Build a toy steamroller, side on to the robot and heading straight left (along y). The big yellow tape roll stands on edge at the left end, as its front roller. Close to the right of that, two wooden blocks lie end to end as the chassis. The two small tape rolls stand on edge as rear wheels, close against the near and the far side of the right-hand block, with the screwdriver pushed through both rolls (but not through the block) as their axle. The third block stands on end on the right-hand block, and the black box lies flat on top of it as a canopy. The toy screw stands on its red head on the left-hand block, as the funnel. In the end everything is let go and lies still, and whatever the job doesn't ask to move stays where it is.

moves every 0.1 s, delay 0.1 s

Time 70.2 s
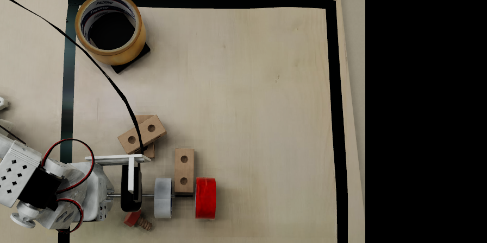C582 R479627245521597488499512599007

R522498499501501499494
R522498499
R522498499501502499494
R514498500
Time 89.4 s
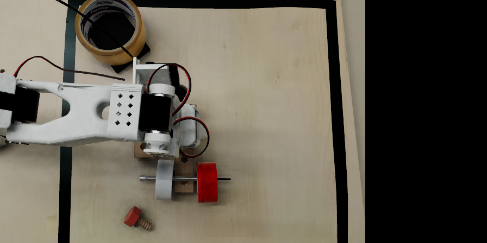C582 R501623267508600499400508501038

R481466508500498494500
R480467506500500492500
R481488507500500500500
R481509507501499509500
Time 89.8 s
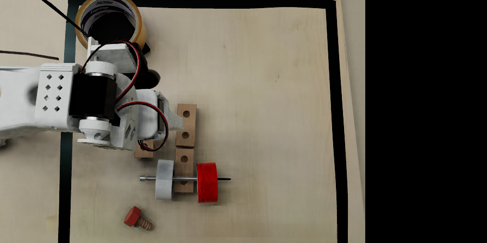C582 R493610268517599498401517502038

R488511506500499508500
R495510504500499503500
R498513503500499502500
R497514503500499504500
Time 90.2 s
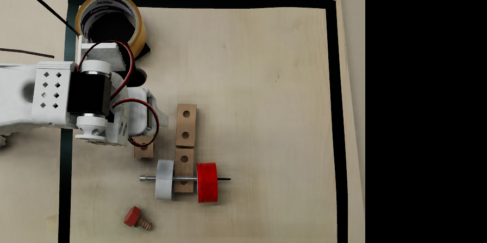C582 R489615270508600499400508502038

R497512503500499503500
R497510503
R497509504500499503500
R498508503
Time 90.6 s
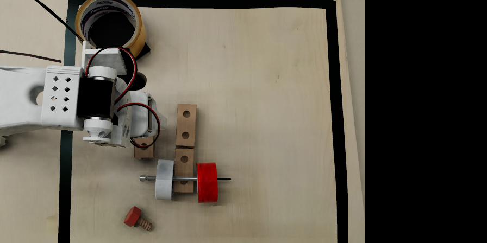C582 R488619270506600499400506501038

R499509503
R498509503500499503500
R498507503
R499503503
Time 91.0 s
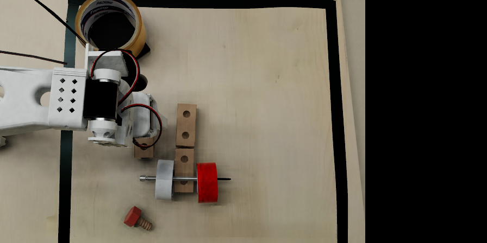C582 R488621270504600499400504501038

R499502503
R498502503
R498501503
R499501502
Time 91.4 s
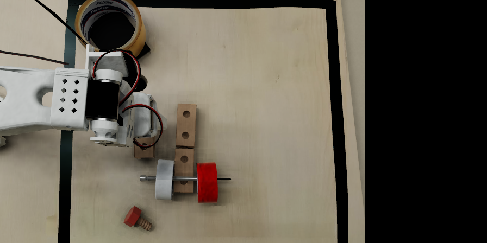C582 R488622270503600499400503501038

hold
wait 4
R499512501
R497525501500500501500
R496525500
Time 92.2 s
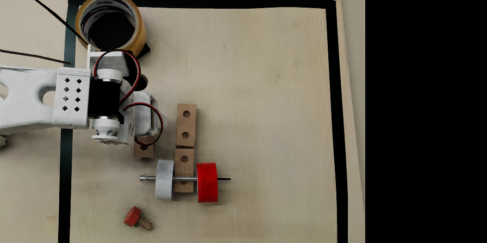C582 R488625271504600499400504500038

R497520500
R503511500500500500496
R508505500
R506501500
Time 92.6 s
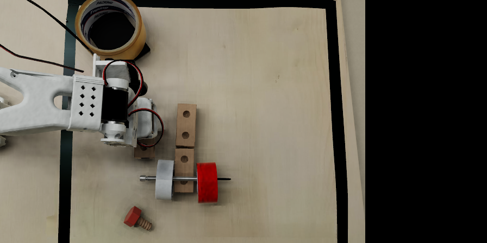C582 R487633271501600499400501500036

R505498500
R503498500500500498465
R503498500500500498465
R502499500500500498476
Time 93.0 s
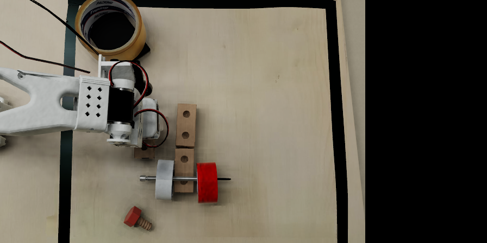C582 R488633271501600499400501500025

R502498500500500499476
R500499500500500500476
R501492500
R500486500
R501483500
R501483500
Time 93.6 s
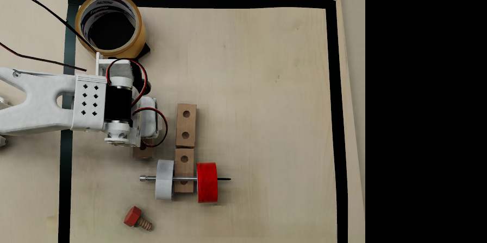C582 R488630271501600499400501500025

R501489500
R502495500
R501498500
hold
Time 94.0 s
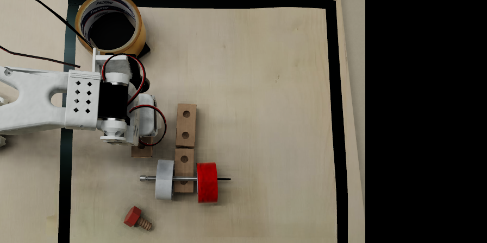C582 R488627271502600499400502500025

hold
R501498500
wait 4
R502499498500508497490
R504497495500515492490
R502497495501516491490
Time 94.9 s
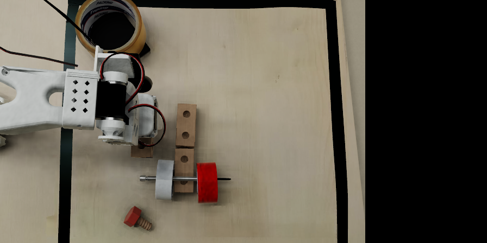C582 R489626271506600499400506508025

R501498496501516492490
R501498497502515492490
R502497497502515491490
R502497497503515491490
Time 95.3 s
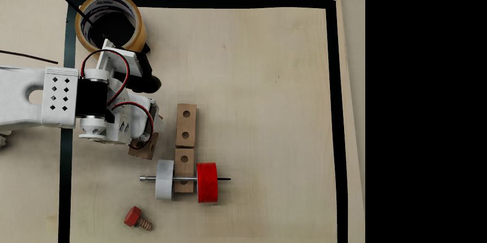C582 R491624270520598498407520529025

R501498496503515492490
R501498496504515492490
R501498496504515492490
R502498496505515491490
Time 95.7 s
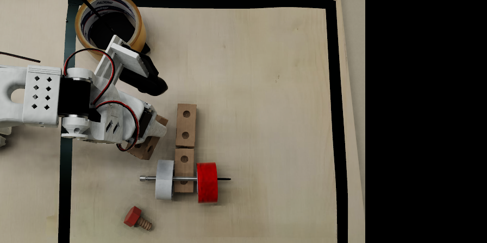C582 R493622270533594498418530549025

R502499496505515491490
R501499495506515492490
R502498495506515492490
R502498495506514491490
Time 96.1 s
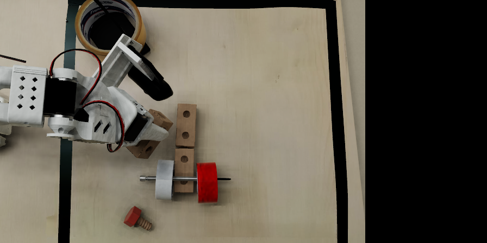C582 R494620269546589497436535568025

R502499495507514491490
R501499495507514491490
R501499495508514491490
R501499496508513491490
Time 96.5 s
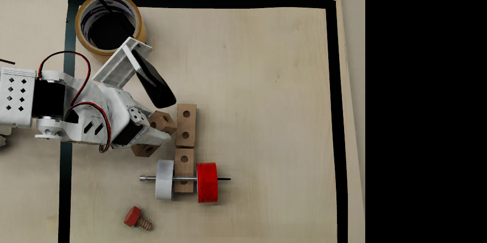C582 R496618269558581496456535582025

R501499495508513491490
R502499495509513491490
R502499495509513491490
R502499494510512491490
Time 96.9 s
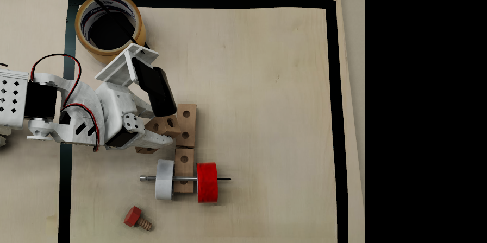C582 R497617268569572495476529593025

R501499495510512491490
R501499495510511491490
R501500495510511491490
R502500495511511491490
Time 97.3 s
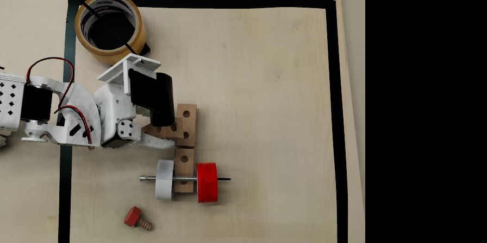C582 R499615267578562494494516599025

R502499495511510491490
R502499494508508488490
R502502493506506487490
R503502493502504487490
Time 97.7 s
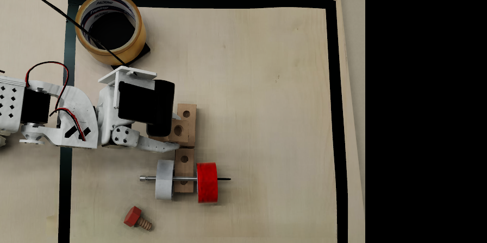C582 R501612267588546493507502600025

R503501493500503486490
R503501493499503485490
R502502494499502486490
R503500494499502486490
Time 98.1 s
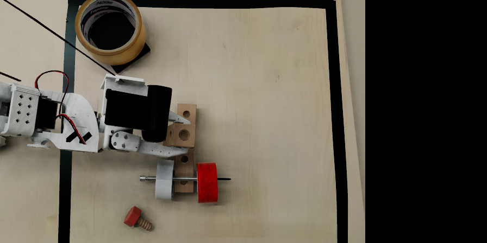C582 R504611265597523491510500600025

R504498493499503484490
R503505490499504488490
R502510489499504493490
R500510489499504495490
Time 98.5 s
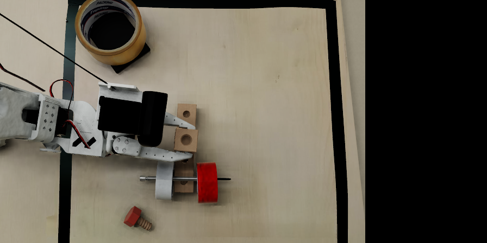C582 R505612263599505488512499599025

R499508491499503497490
R499507492500503499490
R499506492
R498506492500503500490
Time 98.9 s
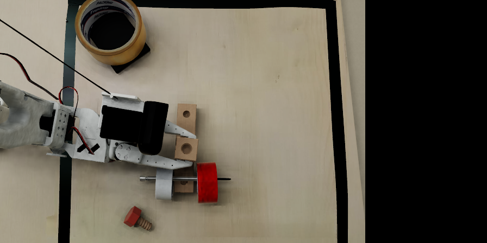C582 R505615261599501485515499599025

R498506493
R499505494499503500490
R499502494
R498501495
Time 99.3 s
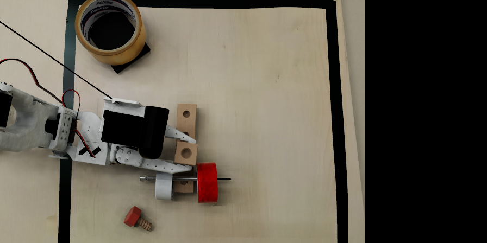C582 R505617260599501484516499599025

R498501495
R499502497
R499502496
R499501497
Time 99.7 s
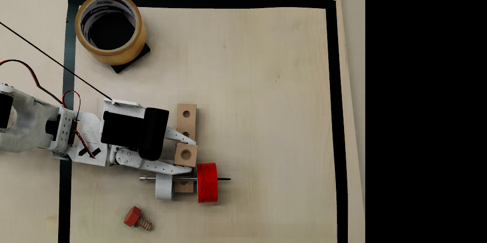C582 R505617260599500483517499599025

R499501499
hold
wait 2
R500501502500499500514
R501500505500498500514
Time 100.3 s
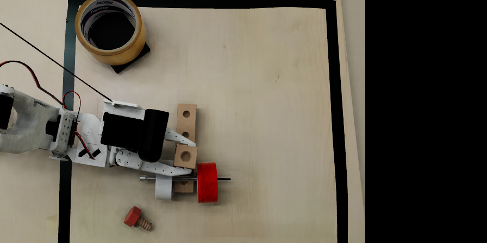C582 R505617259598500483517499598026

R501500507500497500512
R501500508
R501500505
R500500504
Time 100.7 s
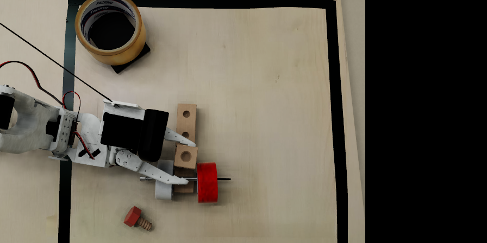C582 R505617259599500483517499599038

R500500504
R501500504
R501500504
R500501504
R500500503
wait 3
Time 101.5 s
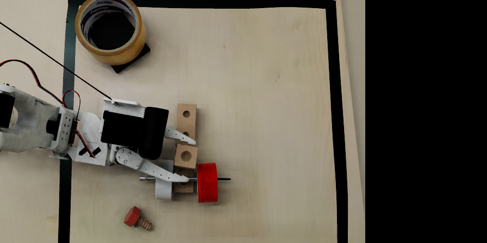C582 R505617260599500484516499599038

hold
R500492500500500501500
R501485500500500502500
R499481497501501503500
R496482494501503504500
R494488492502504508500
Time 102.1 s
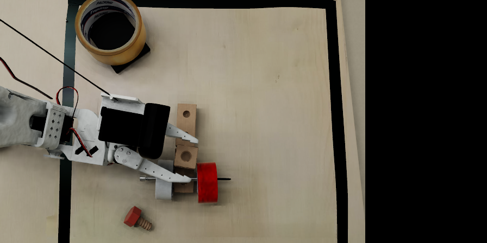C582 R505610260599502484516499599038

R494494491502504512500
R494496489503505514500
R494495487503505513500
R494496487503505513500
